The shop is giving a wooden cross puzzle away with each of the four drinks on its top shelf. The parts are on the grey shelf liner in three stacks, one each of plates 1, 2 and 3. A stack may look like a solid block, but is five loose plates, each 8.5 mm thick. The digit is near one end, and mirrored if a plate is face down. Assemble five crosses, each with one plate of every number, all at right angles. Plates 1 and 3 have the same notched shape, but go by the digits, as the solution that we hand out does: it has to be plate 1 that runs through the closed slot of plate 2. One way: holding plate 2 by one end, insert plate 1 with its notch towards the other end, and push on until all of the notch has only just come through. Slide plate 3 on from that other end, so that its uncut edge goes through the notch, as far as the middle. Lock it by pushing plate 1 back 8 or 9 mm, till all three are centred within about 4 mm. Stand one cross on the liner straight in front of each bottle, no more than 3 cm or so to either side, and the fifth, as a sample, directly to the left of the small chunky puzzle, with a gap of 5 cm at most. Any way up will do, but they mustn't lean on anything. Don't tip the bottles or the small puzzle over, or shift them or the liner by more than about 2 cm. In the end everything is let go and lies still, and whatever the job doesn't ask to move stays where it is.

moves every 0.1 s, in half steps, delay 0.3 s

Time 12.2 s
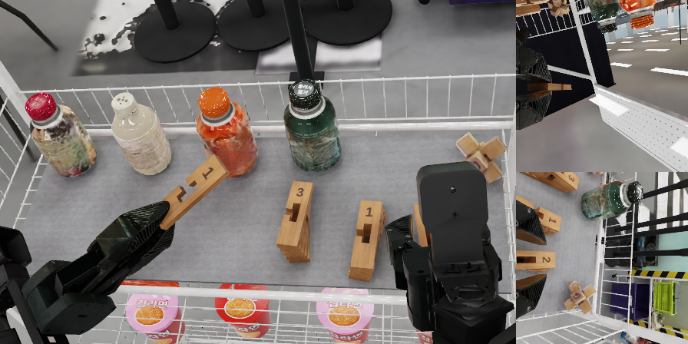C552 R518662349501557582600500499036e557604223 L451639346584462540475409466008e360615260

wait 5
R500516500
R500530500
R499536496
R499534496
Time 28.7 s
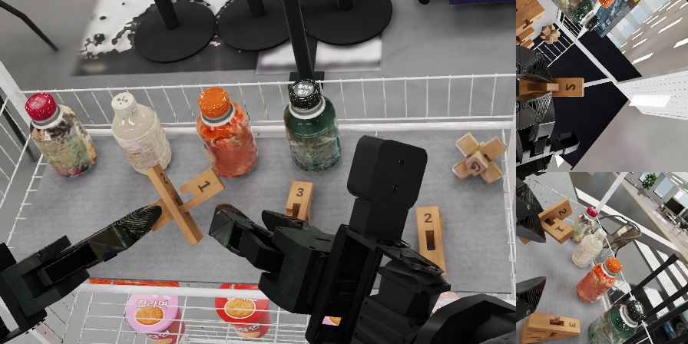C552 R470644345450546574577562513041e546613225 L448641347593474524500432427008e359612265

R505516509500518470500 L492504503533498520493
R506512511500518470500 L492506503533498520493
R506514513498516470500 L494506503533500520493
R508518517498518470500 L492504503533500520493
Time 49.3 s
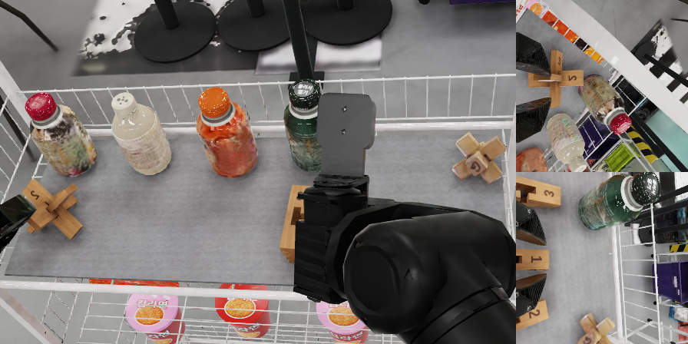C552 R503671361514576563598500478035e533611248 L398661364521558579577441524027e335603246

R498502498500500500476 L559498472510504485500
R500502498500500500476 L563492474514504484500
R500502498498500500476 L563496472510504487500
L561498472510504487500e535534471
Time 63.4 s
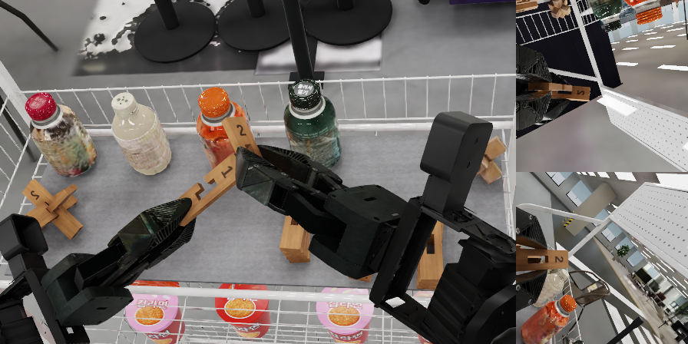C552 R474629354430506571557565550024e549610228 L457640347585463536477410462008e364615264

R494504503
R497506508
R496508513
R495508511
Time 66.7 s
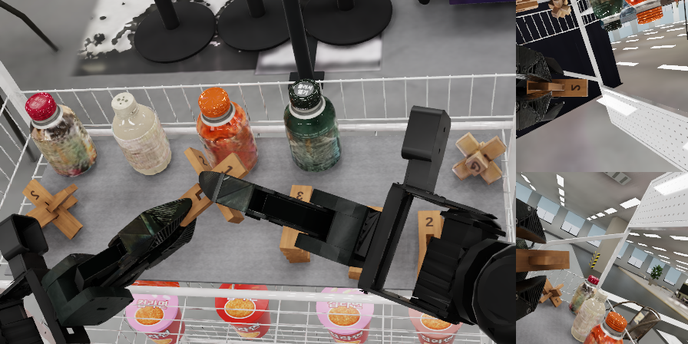C552 R463636351414503550526588539040e543609242 L457640346585463536477410462008e364615264

hold
R527496494
R553492487
R555498487501506492500
R537504487500508484500
R514510484499512478500 L496500501513502508493
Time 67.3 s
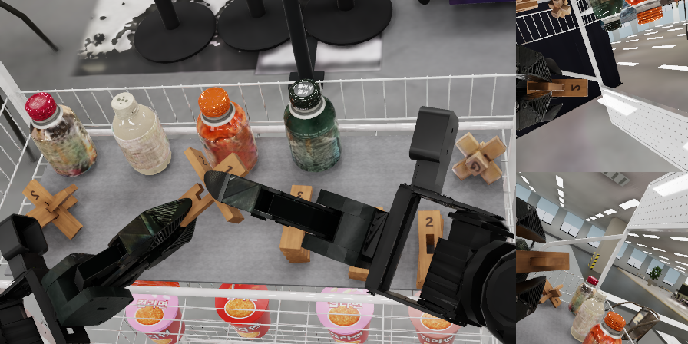C552 R466635350414503551526588539041e544608241 L457640346585463536477410462008e364614264

R505514489498518472500 L492500501527502519493
R494518485498518472500 L489496506531500522493
R496516484500518472500 L492496501531502520493
R498518486500518470500 L494496499531502520493
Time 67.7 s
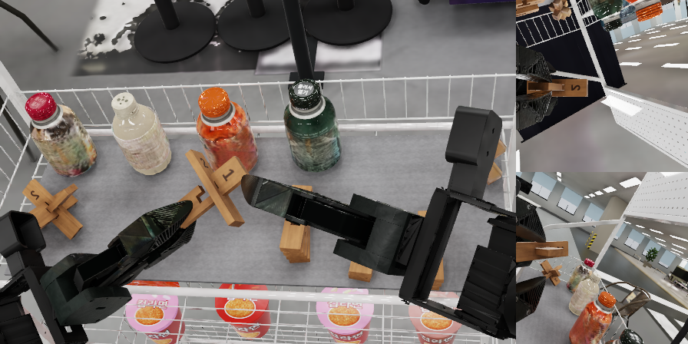C552 R474637349420515558542584535041e550607234 L457640346588465533481412456008e363614265

R496516486500518470500 L492496499533502520493
R497514490500518472500 L494496499533502520493
R497516492498516472500 L494494501531502520493
R495518495498518472500 L494496501531502520493
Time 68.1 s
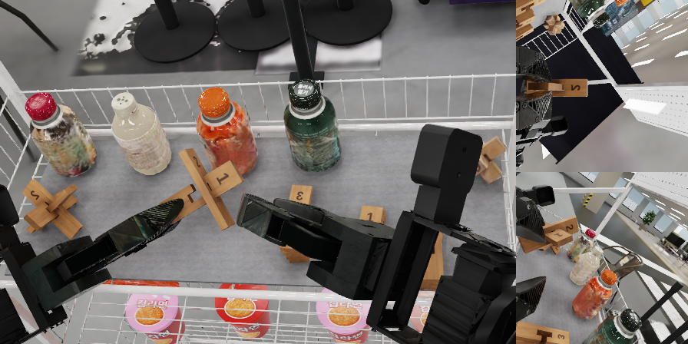C552 R474641347435533568564572527041e552608227 L454640347593473525495423437008e360611267

R496516499500518470500e471524498 L494496501531502520493
R494518499498516472500e466526504 L494496499531502522493
R497516504498518472500 L492496501533502522493
R499518508498518470500 L494494501533502520493
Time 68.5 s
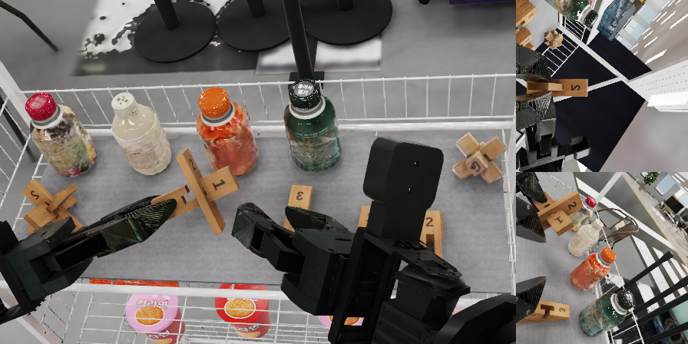C552 R476646346454546576582555515041e550610225 L453640347597482519505439421008e356608268

R495516511500516472500 L494496499531502520493
R498516516500518472500 L492496499531502520493
R500520516498518470500 L494496501531502520493
R500518516498518470500 L494496501531502520493
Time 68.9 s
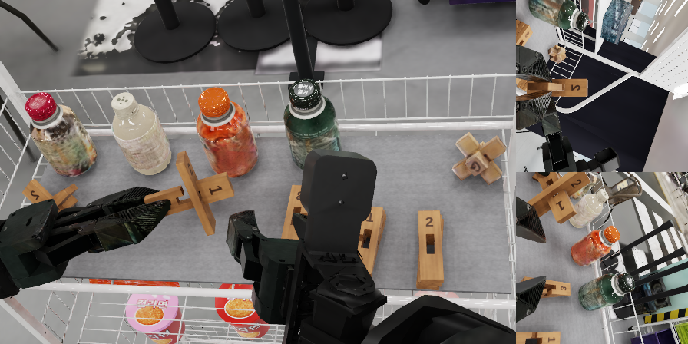C552 R477650348477555581593536502041e543615228 L451640348599495515512461409008e353605269

R502520518498518470500 L494494499531502520493e483490494
R500526518498516472500 L494494499531502520493e481490492
R503530520499516474500 L494494501531502520493
R499522510498508486500 L496496499520502512493
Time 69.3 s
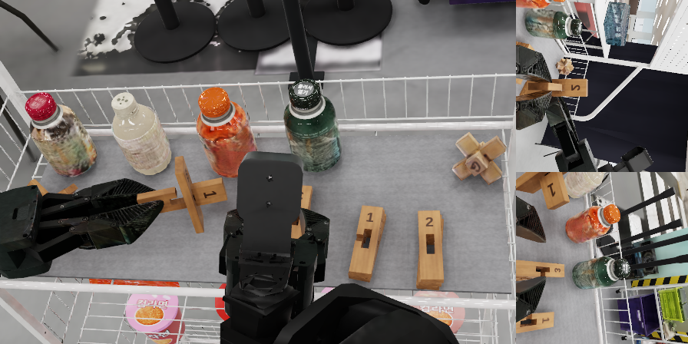C552 R478653351501558582598515488041e534618234 L448640348599507515516485402008e349601270

R497520506 L500494498511502505493
R505522509 L502500498509500505493
R505524507 L500498498509500507493
R501518506500502498500 L501498496509502505493
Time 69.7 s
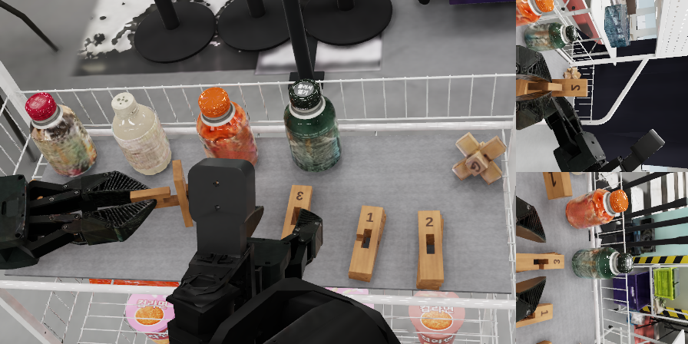C552 R478658354515557581598501480041e525619239 L447639349597516516515505401008e345599269

R499516506 L500498498506502503493
R499514506 L500500500506500503493
R501514506 L500500500507500505493
R501514506 L502498498506502503493
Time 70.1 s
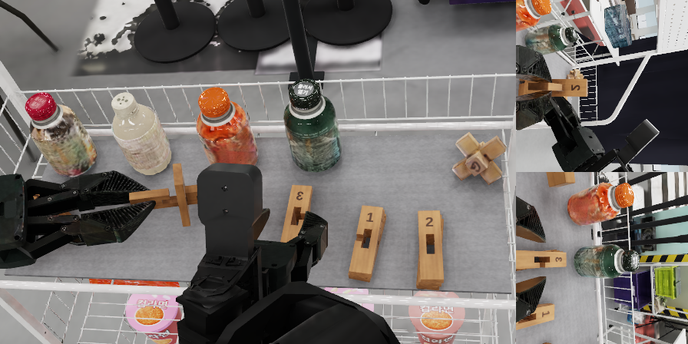C552 R479662355516557580598501480041e525619239 L447639349597519516515511402008e344598269

R499510504e506494511
Re508492511
hold
hold
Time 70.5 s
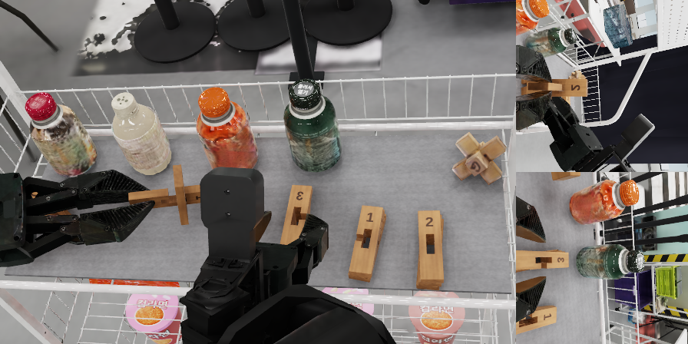C552 R479665356516557580598501479041e524619240 L446639349596521517514516402008e344597269

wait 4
R502514500
R502530500
R500534498
R497532494
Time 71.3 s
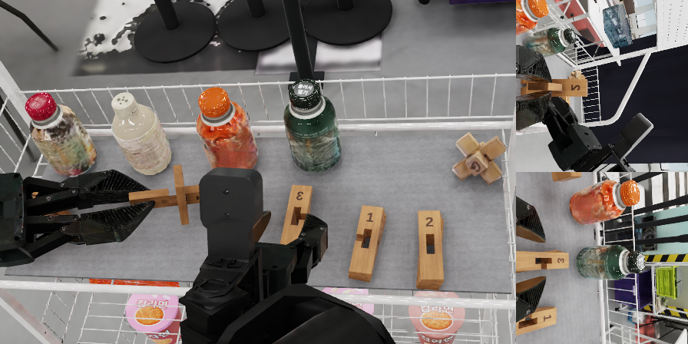C552 R479665357517557581598500479041e525619241 L446639349596520517514516402008e344597269

R497524496
R497520496
R496510499500500498460
R498504498500500498460
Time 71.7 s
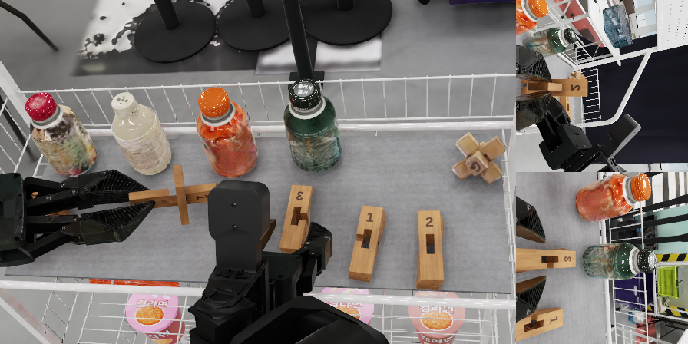C552 R480671357517557581598500479041e524619240 L446639349596520517514516402008e344597269

R496502499500500500467
R498500500500500500476
R498500500500500500476e507496505
R498500498500498500476
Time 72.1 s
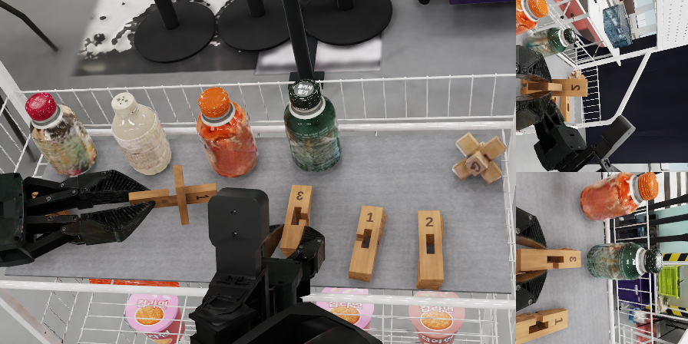C552 R480672357517557580598500479024e523620240 L446639349596520517514516402008e344597269

R500476500 L506504497
R500452498 L512510496
R501428496506496499490 L516512498
R503422490510492499490 L514514500
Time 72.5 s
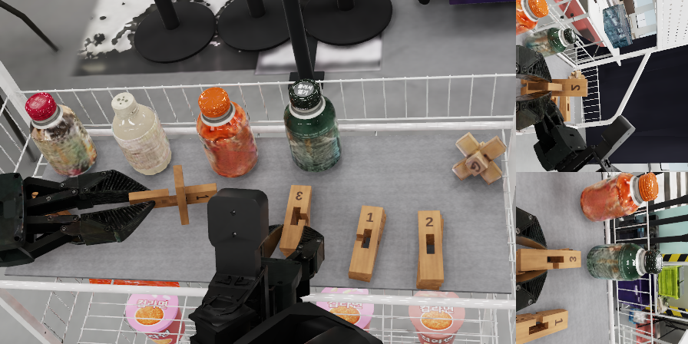C552 R480672356517557580598499480024e524619241 L447639349596520517514516402008e344598269

R502444488508494499490 L508510501
R500448482510492499490 L506508499
R503442473512488496490 L508508499
R504434471513486494490 L512510498
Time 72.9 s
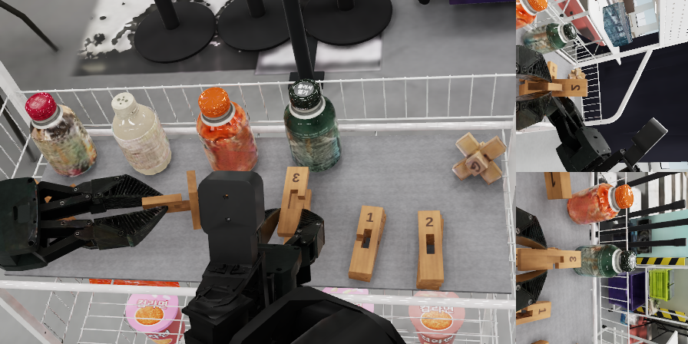C552 R481660355516554583598498482024e530617240 L450641348597520516513516402008e346599270

R488432469515484494490 L510510501
R475434467517482494490e531492474 L510512501
R474448469514482496490e523496475 L508510499
R468462472512486496490 L508508499
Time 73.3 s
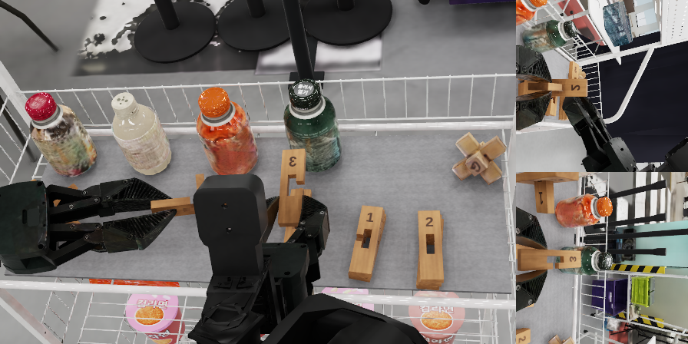C552 R482647351511546588599496490024e538615236 L452643348596520516513516402008e347600270

R465468476514488496490 L508508501
R459478477510488497490 L508506499
R469484480508490497490 L504506499
R474482485508490497490 L504504501
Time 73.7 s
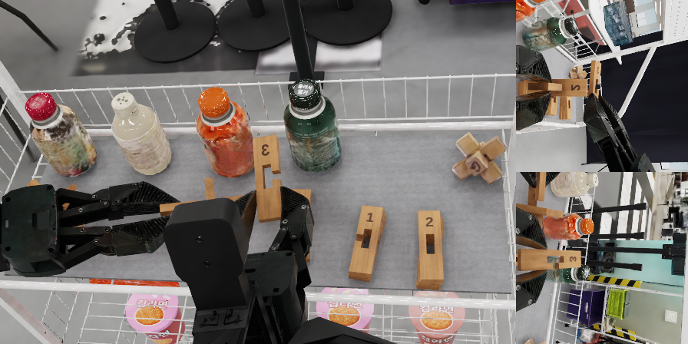C552 R477637346503535594600492500024e542614232 L453644348596520517513516402008e349601270

R483490490504494499490 L502504500
R485498494502496500490 L502504502
R483504494502496500490 L504506501
R481508494502496500490 L506506499
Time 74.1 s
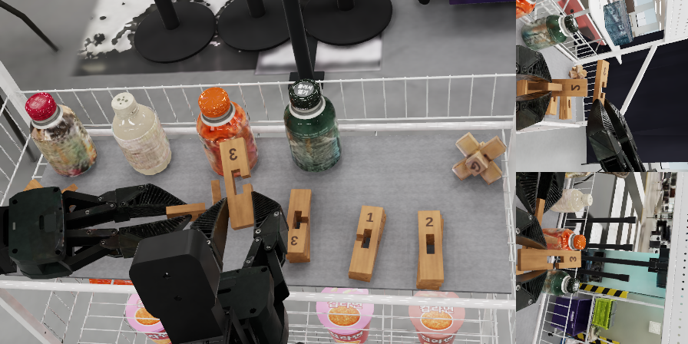C552 R471633342498529596599489506024e543614231 L455645347597520517513516402008e350602270

R483510496502496500490 L504504499
R483510494502496500490 L504504499
R485512494502496500490 L504506501
R489510495 L502504502
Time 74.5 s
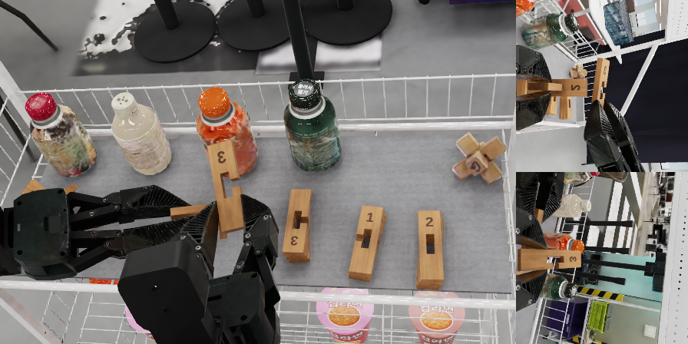C552 R469633342496527596599488508024e542614231 L456646347596520517513516402008e350602271

R496506497
R496502497
R496502497
R496502497
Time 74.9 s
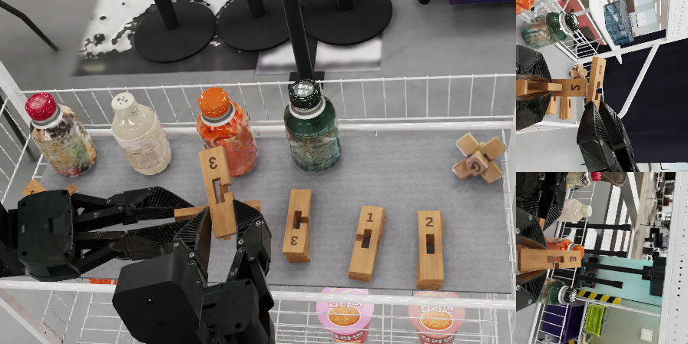C552 R467635342494526596599487509024e542614231 L456646347596520517513516402008e351602271

R497502496
hold
hold
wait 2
R498504502502502500490
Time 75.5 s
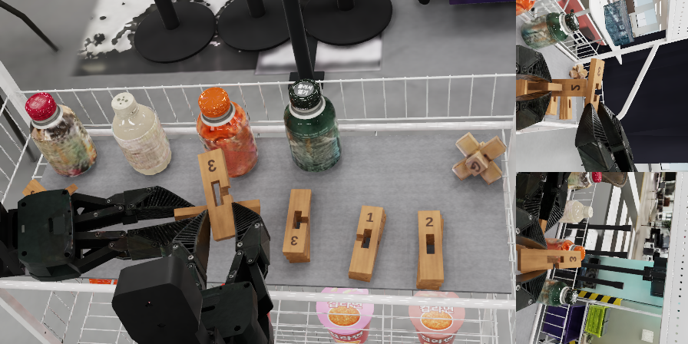C552 R467635341494526596599488509024e541615231 L456647347596520517514516402008e351602271

R496510503504502501490
R494518501
R496520499500502500490
R501510504
R507506509
R512504513
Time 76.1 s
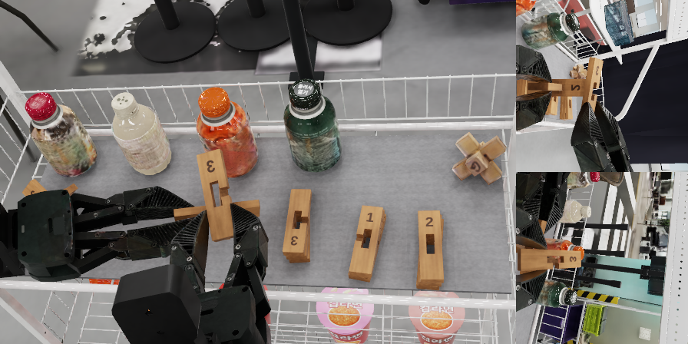C552 R466636342495524597599488508024e540615231 L456647347596520517514516402008e351602271

R514502514
R511504511
R509504507495500507490
R509504505490500513490
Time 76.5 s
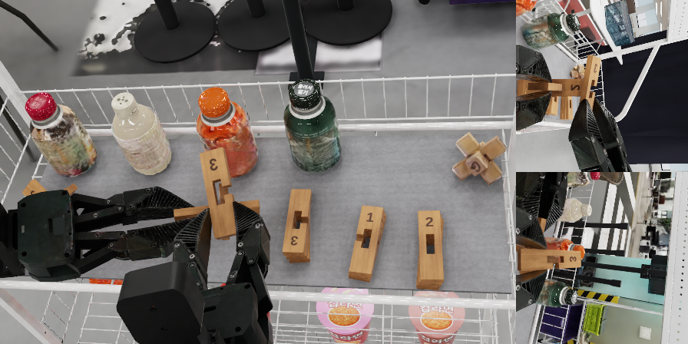C552 R467637343495524597599489508024e540615231 L456647348596521517514516402008e351602271

R508502503490500515490 L503498496
R506502501490498517490 L503498496
R504502501490498517490
R504500501490498515490
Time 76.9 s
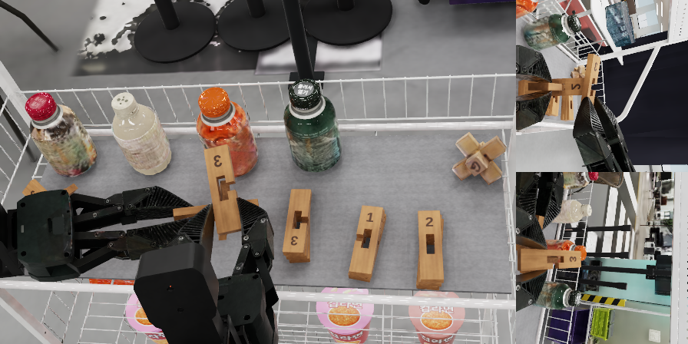C552 R467637344493528596600496509024e541615231 L456647348596521517514516402008e351602271

R504502501490496515490
R504502501490496515490
R502502502490498517490
R502502502490498517490
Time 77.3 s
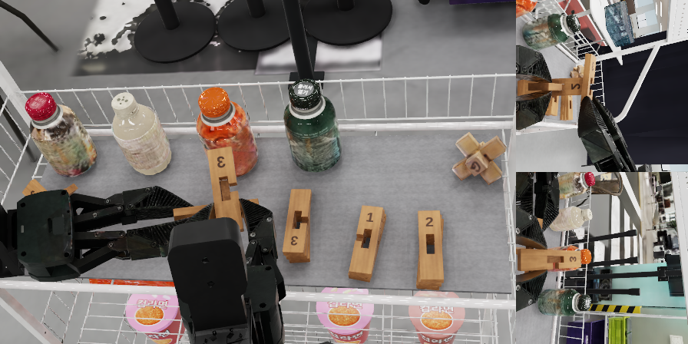C552 R467638344487534593599509511024e543614230 L456647348596521517514516402008e351602271

R502502502490496515490
R504500503490496515490
R500504500497498504490e497506492
R498508498501502496490e487510494
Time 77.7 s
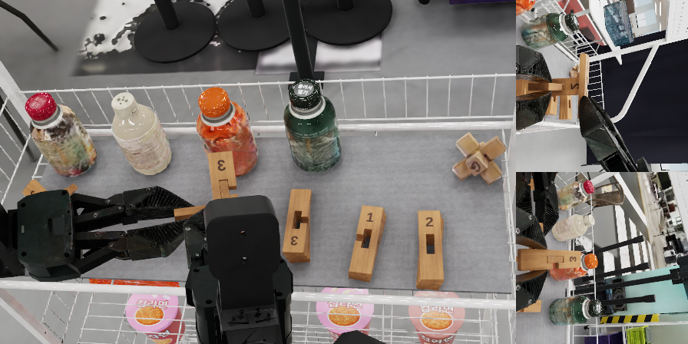C552 R467638344479539590597522513024e545613229 L456646347596520517514516402008e351602271

R497508496
R498512498497500496490
R498516500497500492490
R499516504497500492490 L498502502
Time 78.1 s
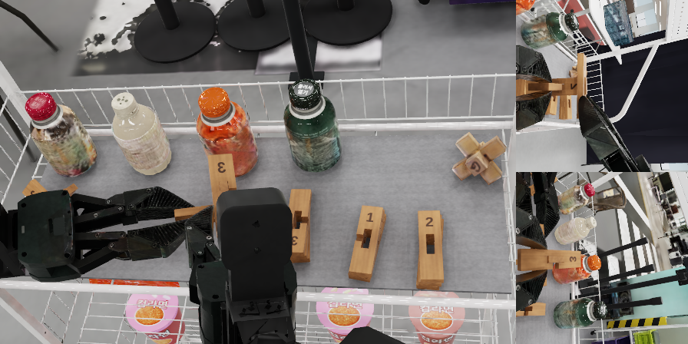C552 R467639344478540589596525513024e544614228 L456646347596520517514516402008e351602271

R497516504497500494490 L497500504
R499516504497500494490
R500510502
hold
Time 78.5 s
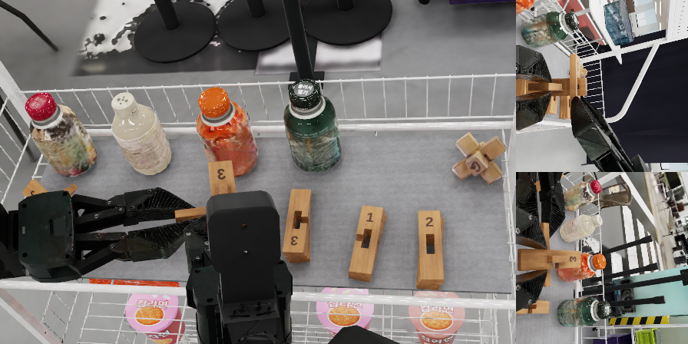C552 R466641344479543588597521512024e544614229 L456647347596520517514516402008e351603271

hold
hold
R502508502501500494490
R502514500501498490490
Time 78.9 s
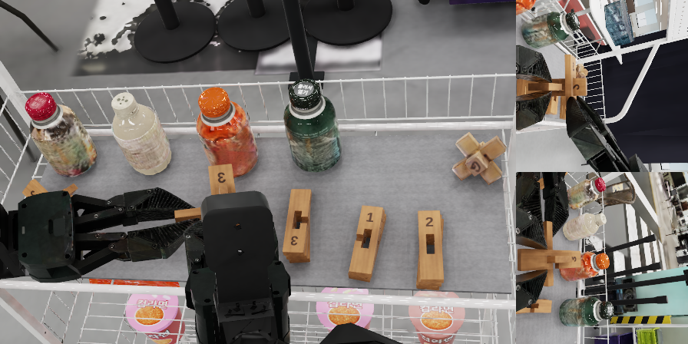C552 R466643344480544588597520512024e543614230 L456647347596520517514516402008e351603271

R500512498499498492490
R496504499
R494502499
R492502497
R489502493
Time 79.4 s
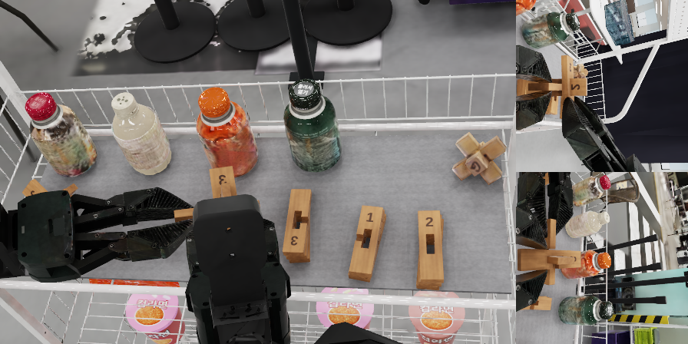C552 R466644344481544588598515513024e543614231 L456647347596521517514516402008e351602271

R490502497
R490502499499498504490
R492504497
R495504493
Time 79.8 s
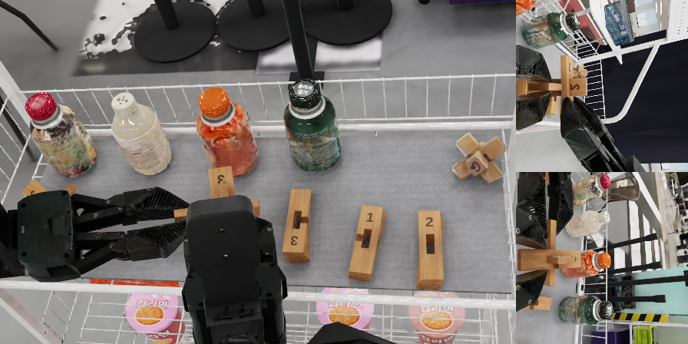C552 R466644344482544588598514513024e542614231 L456647347596521517514516402008e351602271

R497506494497498504490
R500506498495498507490
R500504498497498506490
R500504498
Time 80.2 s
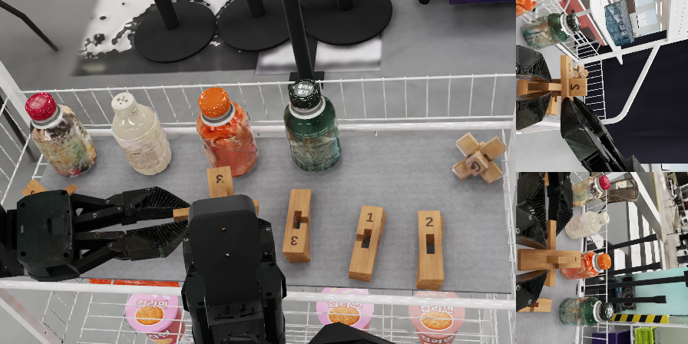C552 R465644344481544588598516513024e542614231 L456647347596521517514516402008e351602271

R497506496
R497506496
R497504496
R497504496
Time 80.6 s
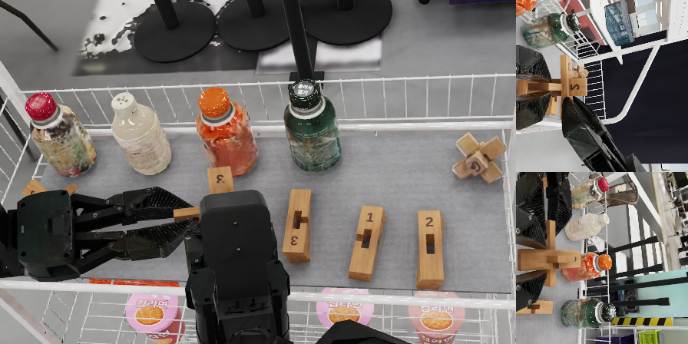C552 R465644344479545587597519513024e542614231 L456647347596521517514516402008e351602271

R498504498
R498504498
R498502498
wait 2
R498506500496500501490
R498512500496498503490
R496514503
R496514503
R498514502
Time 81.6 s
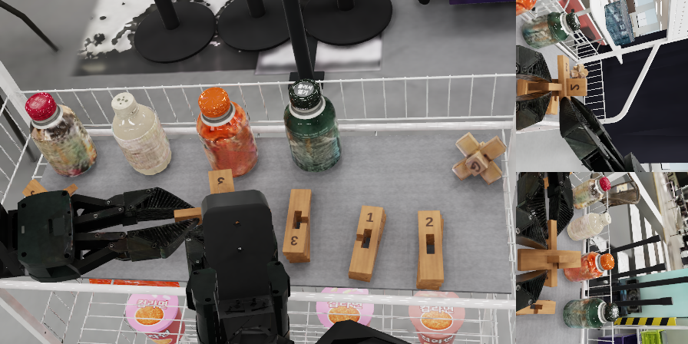C552 R465646344479546586597520513024e542614231 L456647347596521517514516402008e351602271

R498510500
R498508500502502500490
R494502499
R490500497502500500490
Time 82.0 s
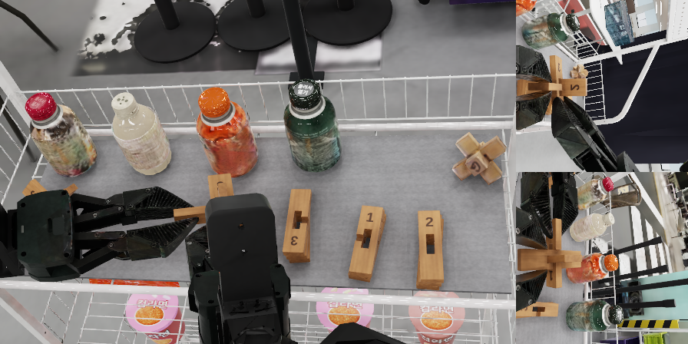C552 R465648345478546586597521514024e542615231 L456647347596521517514516402008e351602271

R485498496
R483498496
R492498497504500499490
R500498500
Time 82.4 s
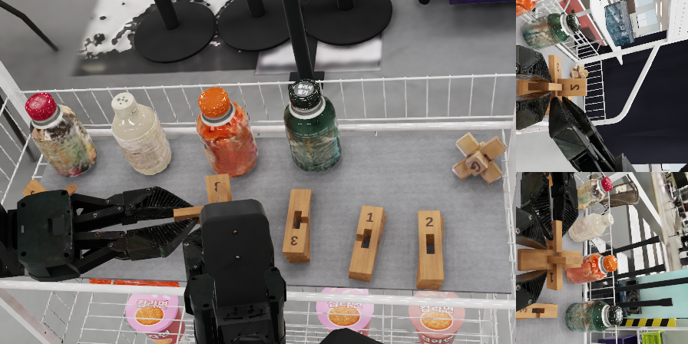C552 R464648345479545587597520513024e541615230 L456647348596521517514516402008e351602271

hold
hold
hold
hold
